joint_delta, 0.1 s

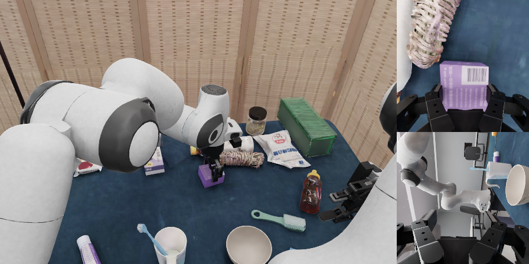R joints -42 35 -6 -114 33 59 -124, 300 -375 200, -26 96 6, 1 7 -100, 70. L joints -29 42 -4 -97 3 140 -7, 570 -115 38, 0 -1 -100, -95 -30 0, 57. Camera -152 -30 850, 75 -4 -66, -5 -100 1

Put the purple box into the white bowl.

R500500500500500500500501 L492472500495502474490460
